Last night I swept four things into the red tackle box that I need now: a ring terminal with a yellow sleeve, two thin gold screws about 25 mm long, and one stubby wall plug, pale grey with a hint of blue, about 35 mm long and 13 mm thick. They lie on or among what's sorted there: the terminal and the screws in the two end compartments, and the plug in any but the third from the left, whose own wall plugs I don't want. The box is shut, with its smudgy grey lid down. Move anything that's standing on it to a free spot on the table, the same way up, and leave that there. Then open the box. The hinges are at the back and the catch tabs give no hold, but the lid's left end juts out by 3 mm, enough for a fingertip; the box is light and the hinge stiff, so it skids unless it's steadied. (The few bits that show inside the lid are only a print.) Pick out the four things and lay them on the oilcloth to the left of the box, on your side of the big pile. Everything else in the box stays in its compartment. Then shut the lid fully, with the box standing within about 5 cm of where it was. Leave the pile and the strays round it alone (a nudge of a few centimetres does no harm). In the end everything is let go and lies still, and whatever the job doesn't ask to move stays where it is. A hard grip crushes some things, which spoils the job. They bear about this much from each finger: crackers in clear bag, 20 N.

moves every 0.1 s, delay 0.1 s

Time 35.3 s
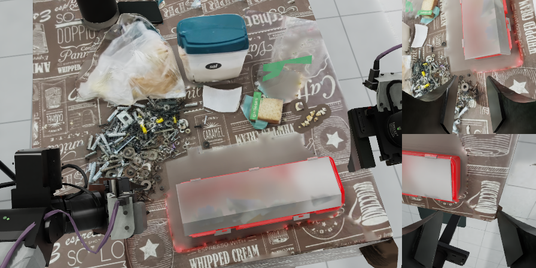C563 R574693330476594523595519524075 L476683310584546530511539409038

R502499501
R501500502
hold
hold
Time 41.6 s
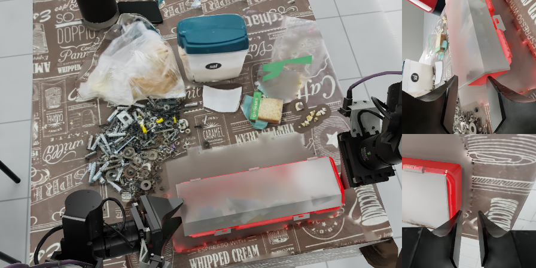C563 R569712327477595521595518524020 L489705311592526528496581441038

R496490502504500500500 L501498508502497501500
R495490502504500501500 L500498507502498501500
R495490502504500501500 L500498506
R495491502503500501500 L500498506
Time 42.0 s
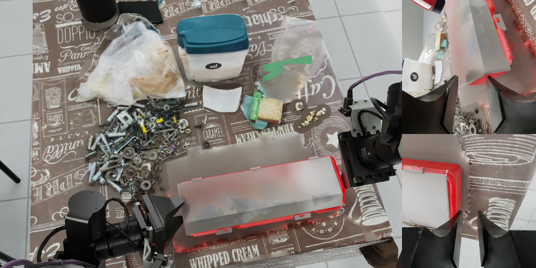C563 R569711328479595522596516524020 L490705311592526529496580441038

R495495501 L500498506
R496498500 L500497506
R496500499 L500497505
R496500500 L500497505
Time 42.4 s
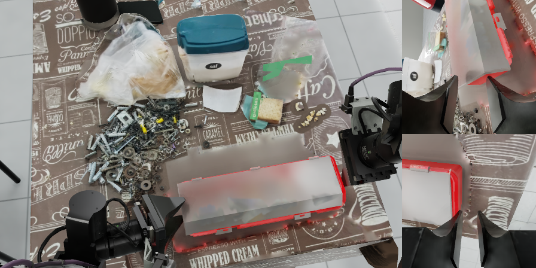C563 R569709328480595525596515524020 L490705312592527530496580441038

R496500500 L500497504
R497500500 L500497504
R497500500 L500497503
R497500500 L500497502
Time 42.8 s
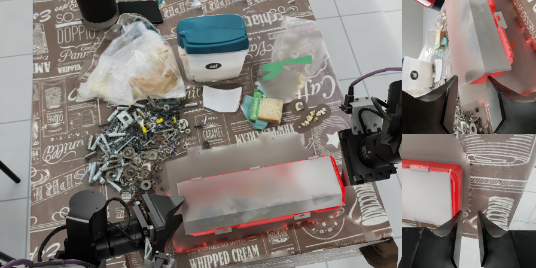C563 R569709328479595525596515524020 L490705312591527531496581441038

R497500499 L501497501
R497500499 L501497501
R497500499 L501497501
R498500499 L501497501
R498500499 L501498500
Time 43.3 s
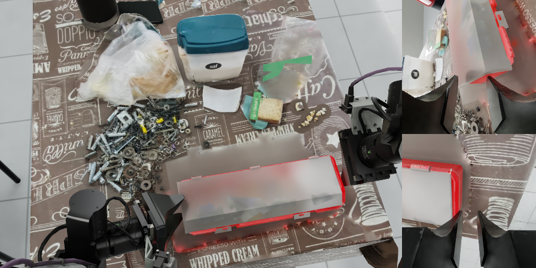C563 R569709328479595525596515524019 L490705313591527531496581441038

R498500499 L501498499
R498500499 L501498499
R498500499 L501498499
R498500499 L501498499
R498500499 L501498499
R498500499 L501498499
R500500500 L501498499
R502500500 L501497499
R502500500 L501496499
L501494499
L501491498
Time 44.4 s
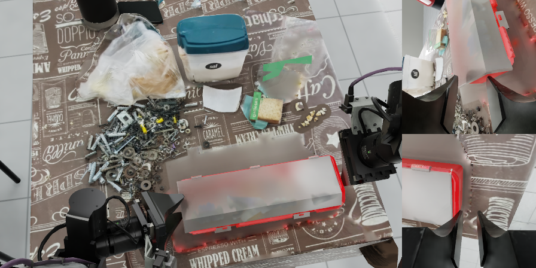C563 R569709328479595525596515524019 L489705313591527532496581441038

L501489498
L501488499
L501489499
R501501499 L502489500
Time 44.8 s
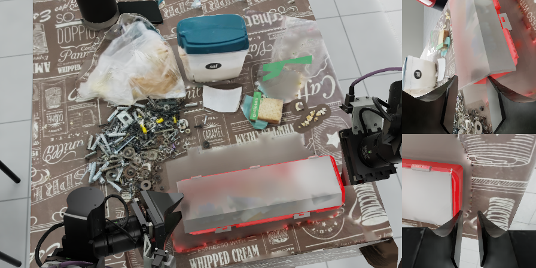C563 R569709328478594525596516524019 L489703313591527531496581441038

R500501499 L502488500
L503487501
L503485502
L503484503
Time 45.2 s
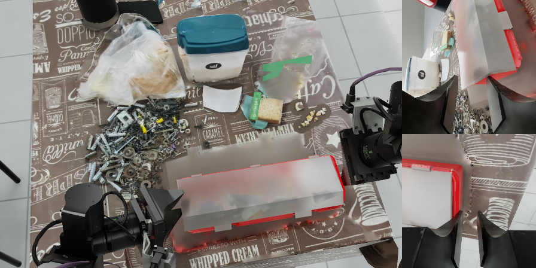C563 R569709328478594525596516524019 L490699313591527531496581441038

L503484504
L503485503
L502487503
L502495502496499499500
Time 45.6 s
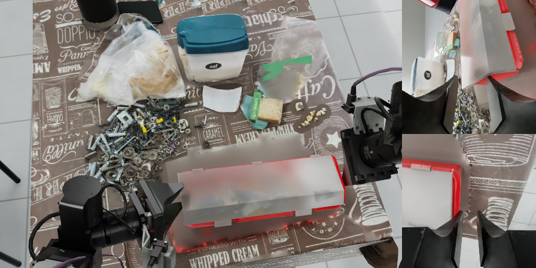C563 R569709328478594526596516523018 L490695315591527531496581441038

R498501499 L502502501492498497500
R498501499 L502507500489497496500
R498501499 L503509501488497496500
R500501499 L505507502492498496500
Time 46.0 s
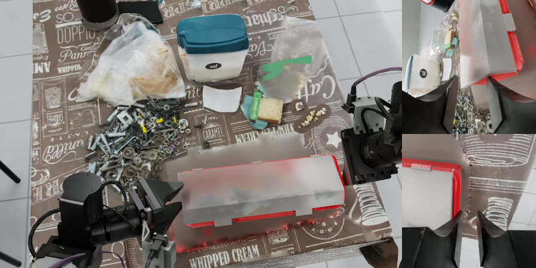C563 R569709329478594526596516524018 L490696315591528531499576435038

R501501499 L506504503497499497500
R503502499 L505502503
R504502499 L504502502
R504502499 L503502500
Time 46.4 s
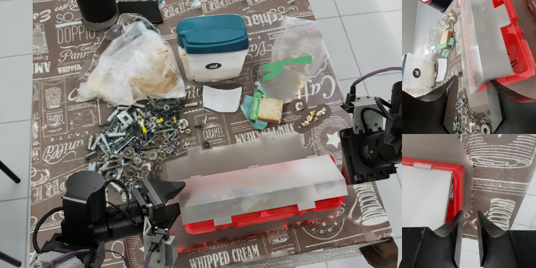C563 R568709329476593526595518524018 L491696316592526530501574433038

R505502499 L502503499
R505502499498500497500 L501504499
R505502499498500497500 L501505499
R505502499498501498500 L500505499
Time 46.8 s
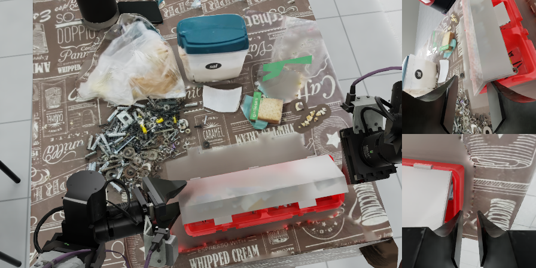C563 R568709329475593526595518525018 L491696316592525530502574433038

R504503498 L499505499498498501500
R503503498 L498505500498498501500
R503503498 L498505500
R503503498 L498505499
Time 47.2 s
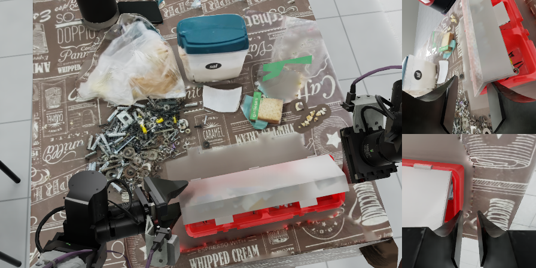C563 R569709329476594526595518525018 L492696316592525530502574433038

R503503498 L498505499
R503503498 L498505499
R503502499 L498504499
R503501499 L498504499
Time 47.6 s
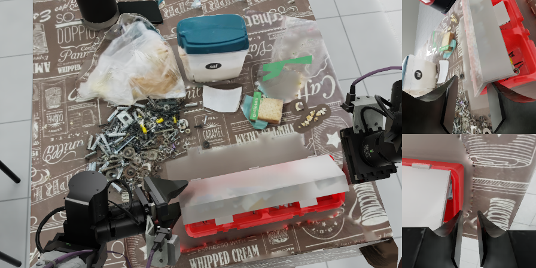C563 R569709329476594525595518525018 L492696317592525530502574433038

R503501500 L498504499
R503501500 L498504499
R503501500 L498504499
R502501501 L498503499
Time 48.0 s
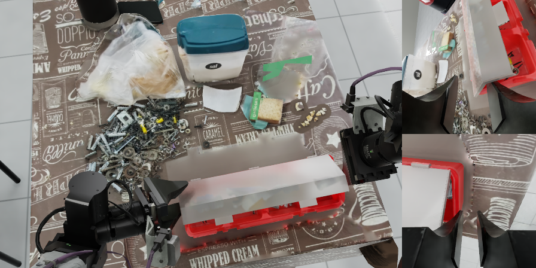C563 R569709328476594524595518524018 L492696316592525530502574433038

R502501501 L499502500
R502501501 L499502500
R502501501 L499502500
R502500501
R502500501
hold
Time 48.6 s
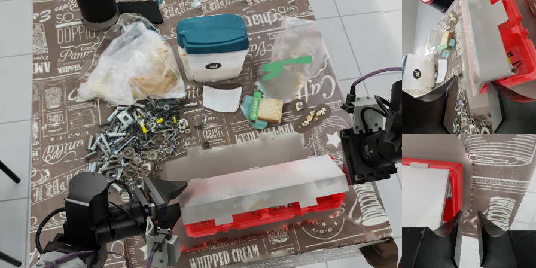C563 R569709328476594524595518524018 L492697316592526531502574432038

hold
hold
hold
hold
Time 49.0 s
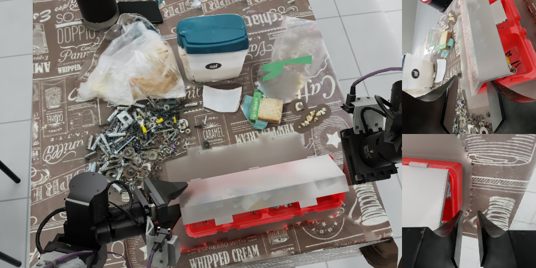C563 R569709328477594524596518524018 L492697316592526531502573432038

hold
R509488503 L500499500501500500467
R518475505 L500499500501500500467
R525464507 L500499500501500500482
R521467507
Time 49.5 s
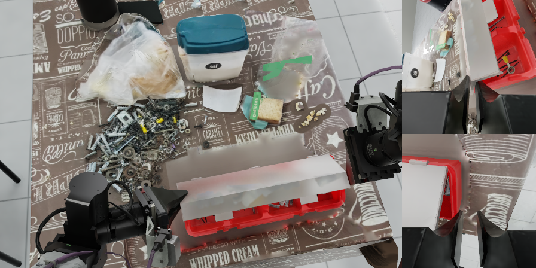C563 R570708328477594523596518523018 L492697316591527531502573432007

R511468499505491500500 L500497502494499498500
R502468493508484500500 L500495503486497495500
R499457493513479500500 L500493505479496493500
R497443498519477500500 L500493506474496491500
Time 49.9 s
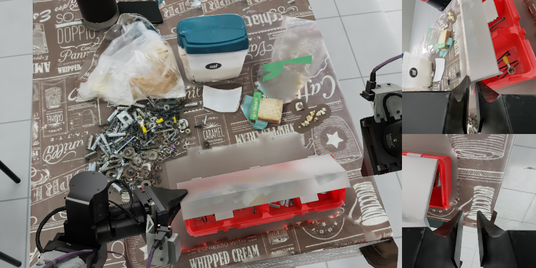C563 R577700329478594525595515528018 L492697316591526531504570429007

R488435500522475500500 L499492508471495491500
R478437498521473500500 L498493509470495491500
R466448493517473500500 L498494509471495492500
R458456491514474500500 L498495509473496492500
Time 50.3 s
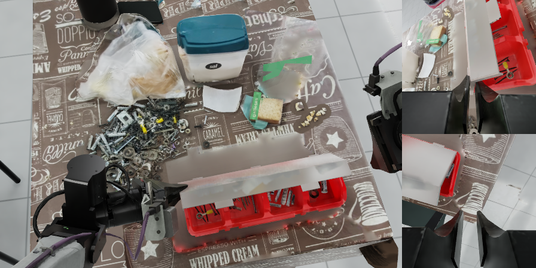C563 R576686329474590535587506548018 L492694319592526528512551415007

R457463492511477500500 L498496507477496493500
R470471495509484501500 L497497507476496493505
R484477497507490502500 L497497508474496493500
R492481500506494502500 L497497510471496492500
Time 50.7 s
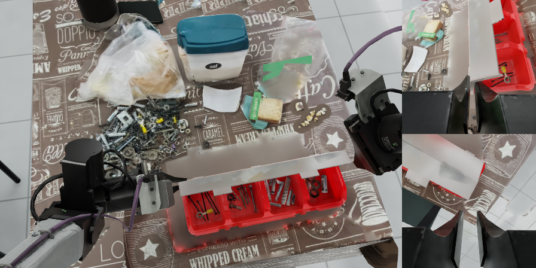C563 R566680327469588535577502564018 L491693322593526527518531407006

R493481501506495502500 L497498510469495492500
R493481502507496502500 L497499509469495492500
R494482502507497502500 L497500509469495493500
R494484501506497502500 L497501509469495493500
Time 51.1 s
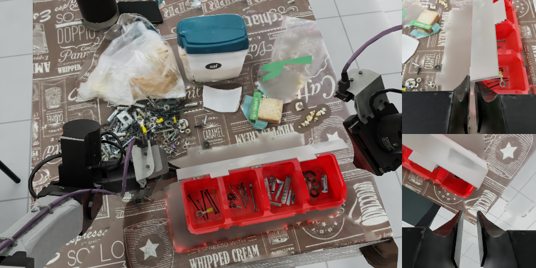C563 R566679327468588535575501566018 L491692327594526524523506403006

R496488501504498502500 L496502510469495493500
R497494501 L496503509468495493500
L496504509468495493500
L496506509469495494500
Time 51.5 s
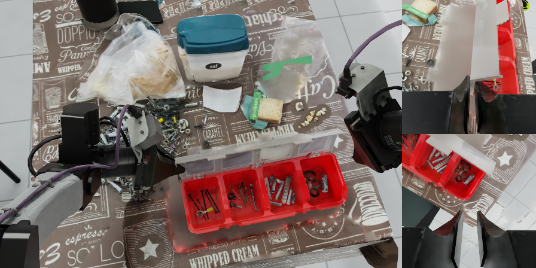C563 R564675327465585539574499568018 L490692331594526521527478406006

L496507509469495494500
R501502500 L497506505477496496500
L497506504478496497500
L497507504479495497500
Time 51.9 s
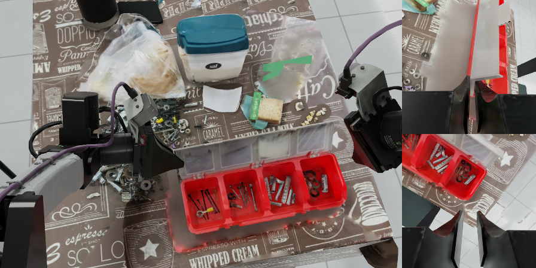C563 R564675327465585538574500568018 L489693334595525519529456415006

L497507505479495497500
L497508505477495496500
L497509505476495496500
L497509504477495496500
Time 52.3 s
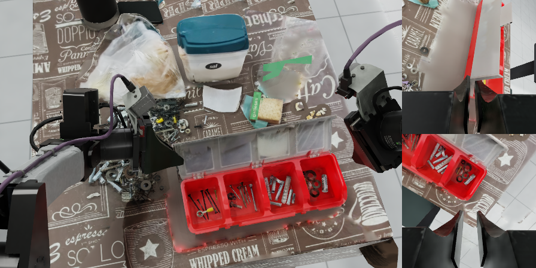C563 R564675327465585538574500568018 L489694336595526518530442425006

L498507502483496498500
L498505500489497499500
L498505499492498499500
L498504499493499499500
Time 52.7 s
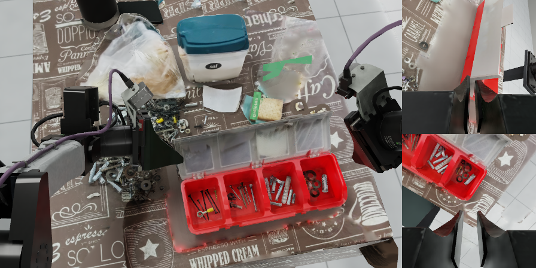C563 R564675327465585538574500568018 L489695337595526518531433433006

L498504499494499499500
L499504499494499499500
L499503499495499499500
L499503499496500500500
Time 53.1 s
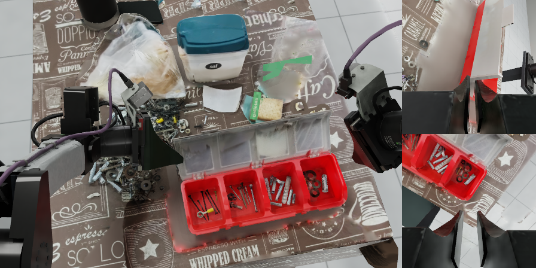C563 R564675327465585538574500568018 L488695337595526518532431435006

L499502499
hold
hold
hold
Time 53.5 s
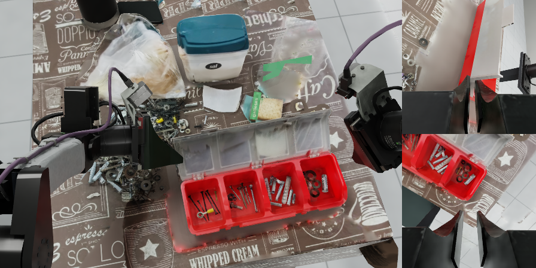C563 R564675327465585538574500568018 L488696337595526518531428438006

hold
R500516500500497498529 L499501499501500500533
R499531500499494496529 L500501499501500500533
R498543500499492495518 L500500500501500500522
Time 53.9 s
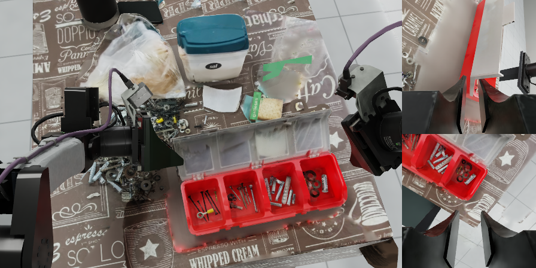C563 R564676327465586538573500568029 L488696337595527517531428438016

R499544505502490494500
R501544510504490493500
R503543512505490492500
R501533513505486490500 L489495499
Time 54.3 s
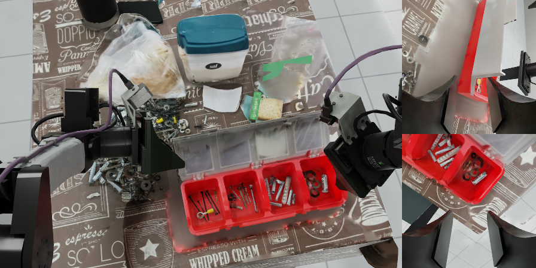C563 R562692323463588529567504574047 L488697337595527517532428438038

R500523514505481488500 L478491497
R498512514505478486500 L469480496502496503500
R498508510503477486500 L468468495503494505500
R501503509503484489500 L481468494504496504500
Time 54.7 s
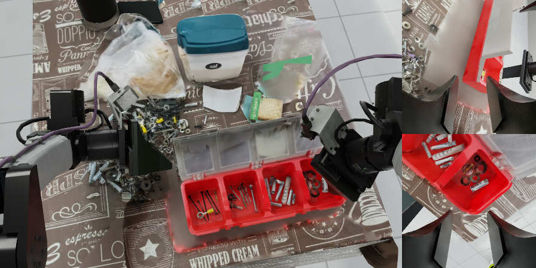C563 R561699325466591523553499585047 L481697336593530521536428441038

R503499509503486490500 L481461496506494506500
R503497507502486490500 L478460497505492509500
R501498505501485490500 L473458498504489511500
R499499502499484489500 L467457498506490512500
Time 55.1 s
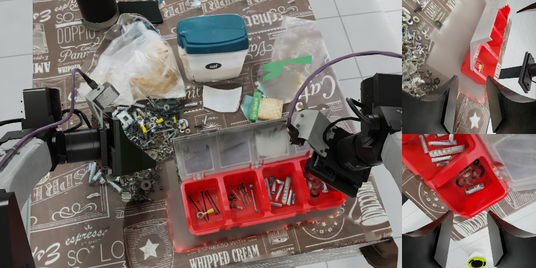C563 R560700327469593521539493592047 L473689334589535529545432442038

R500499500498485489500 L465460497507491513500
R500499499498484489500 L463464496506492513500
R502498499498489492500 L475475494504495510500
R503499498498489492500 L474475493505497510500
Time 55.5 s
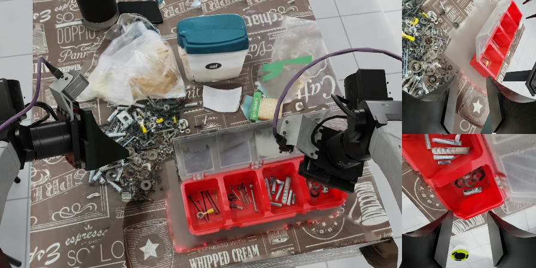C563 R559700328473595516525491596047 L462679335581543541559441445038

R502500499498488491500 L471475493506498511500
R501500499498486490500 L462470494508497513500
R501500499498488491500 L471473495507499511500
R501502499498488491500 L472474492507499511500
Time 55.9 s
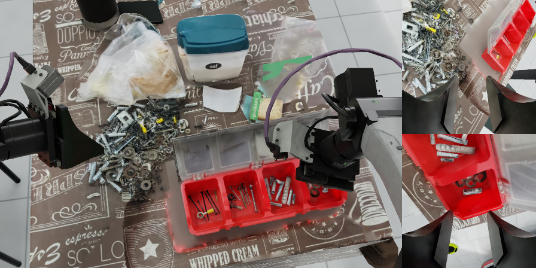C563 R558700328477597512513491599047 L451674334574549547567450446038

R500504500498488491500 L471474491506499511500
R499506500498487490500 L465472492507498512500
R500505500498489491500 L472474493507499510500
R502502500499492493500 L478479493505500509500
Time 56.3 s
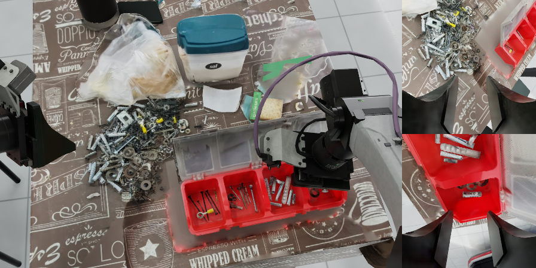C563 R556702328482598508502492600047 L440668333567553552574461446038

R504500500499496495500 L483483493504500507500
R505499500499497496500 L483482495504500507500
R504499500499498496500 L484484496503500506500
R504499499499498496500 L487486497502500505500
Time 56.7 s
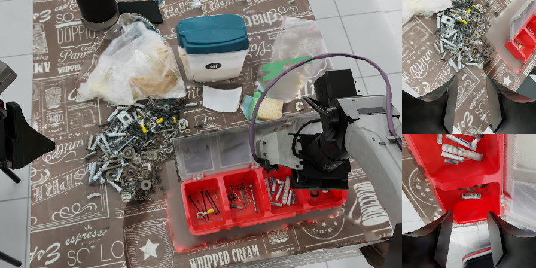C563 R556703328483598507497492600047 L434665332562555556578469445038

R504498499499499497500 L490489497502500504500
R503498499 L492491497501500503500
R502499499 L492490498501500503500
L492488499502500503500
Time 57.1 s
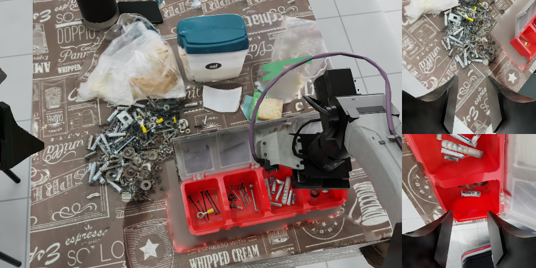C563 R557702329485599507496492600047 L431663331560557557579472445038

L492489499502500503500
L494491498
L497492499
L499493499
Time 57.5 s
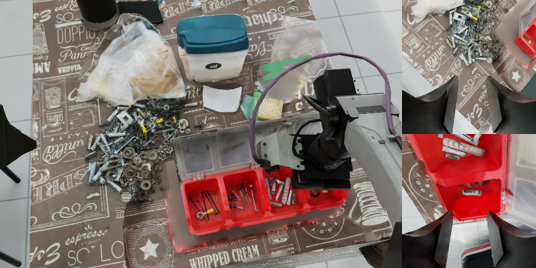C563 R557702328486599506496493600047 L428662331558557558580475445038

L500493500
L500492500
L500492500
L500494500
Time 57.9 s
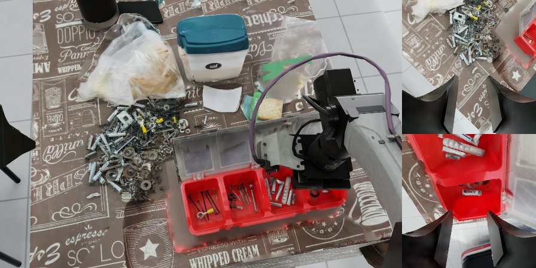C563 R557702328486599506496493600047 L428661331558558558580476445038

L501497499
hold
hold
hold
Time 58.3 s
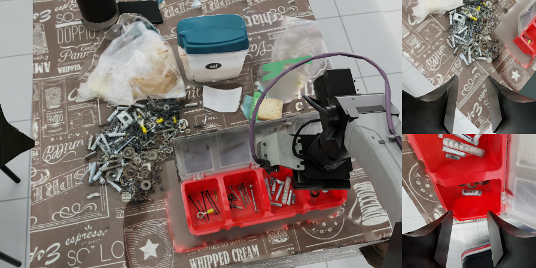C563 R557702328486599506496493600047 L428660331558558558580475445038

hold
R499504501500497496500
R499508501499494492500
R500518503500494492500
R503526506501497495500
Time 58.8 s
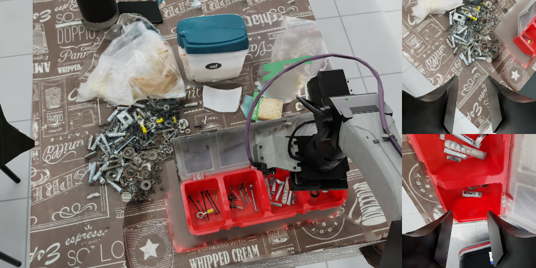C563 R556703328489599505492494600047 L428660331558558558580475445038

R509530508502499497500
R511530510
R510524511503500499500
R511520510503501499500
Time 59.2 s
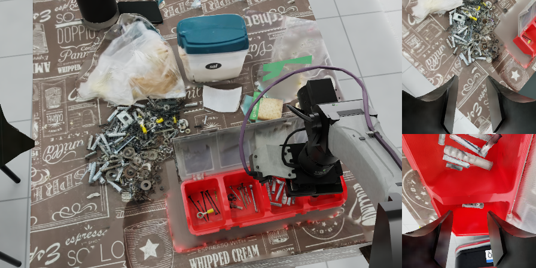C563 R557711328492600502489497599047 L428660331558558558580475445038

R511517508
R510516506
R508515504
R507515503
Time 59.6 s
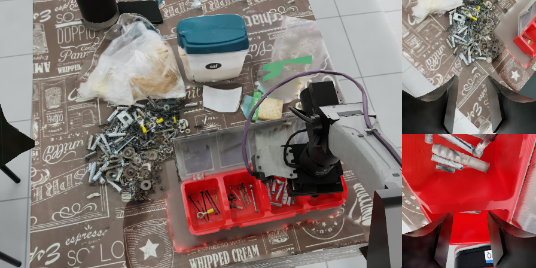C563 R558714330492600503489496599047 L428660331558558558580475445038

R506513502
R507513500500501500500
R507513499
R507513498
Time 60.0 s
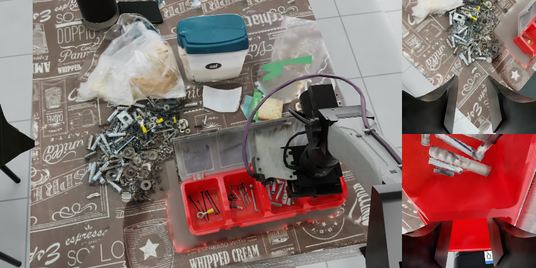C563 R558717330492600503488496599047 L428660331558558558580475445038

R506511499
R505508500
R504507501
R504507500
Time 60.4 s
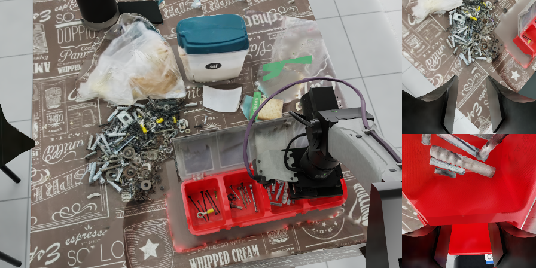C563 R559718330493600502488497599047 L428660331558558558580475445038

R504507500
R503506501
R502504501
R500502502
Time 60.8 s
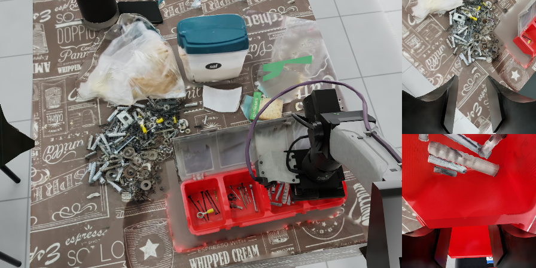C563 R560719329493600503489496599047 L428660331558558558580475445038

hold
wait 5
R500501500499500500482
R500501500499500500482
R499501501500500500488
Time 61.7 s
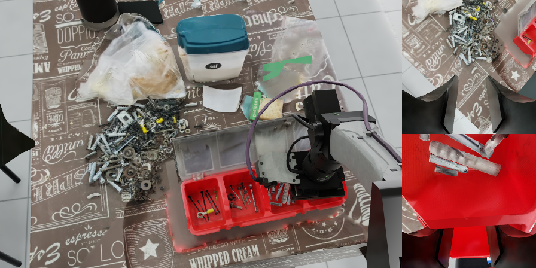C563 R560719329493600502489497599042 L428660331558558558580475445038

R499501503501500500494
R499501503500500500494
R499501503500500500494
R499501503500500500504
R499501503
R499501503
R499501503
R499501503
R499501503
R499501503
R499501503
R498493502
R497485501
R492471497
R487458493
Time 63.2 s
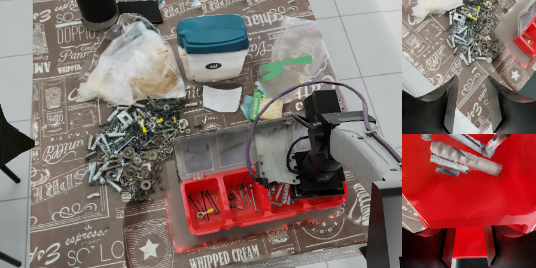C563 R560719329493600502490497599036 L428660331558558558580475445038

R488439491
R490423489
R485423487501505501500
R479433480499509501500
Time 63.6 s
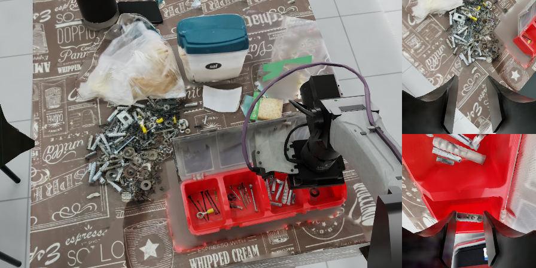C563 R558707332493600505489494599036 L428660331558558558580475445038

R466457470497515502500
R459472468496519502500
R464478471497520502500
R464479475499522503500
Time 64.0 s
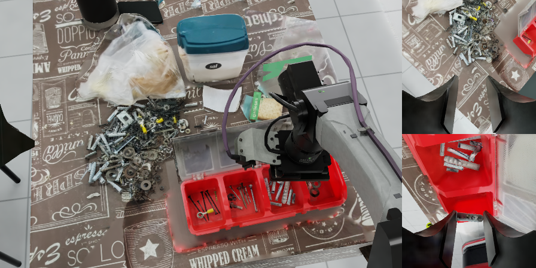C563 R547699328493600505498495600036 L428660331558558558580475445038

R463479477501524503500
R465478481502523503500
R461478483503523504500
R460479486504525504500
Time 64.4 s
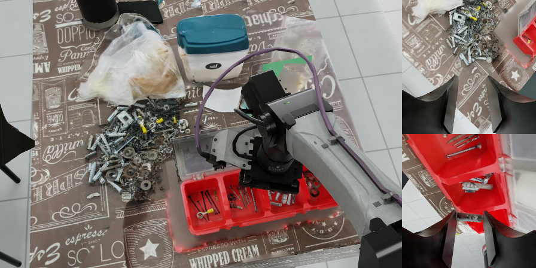C563 R536699322493600504515497599036 L428660331558558558580475445038

R463479490505523504500
R460480491505523504500
R459483492505525504500
R462485493504523503500
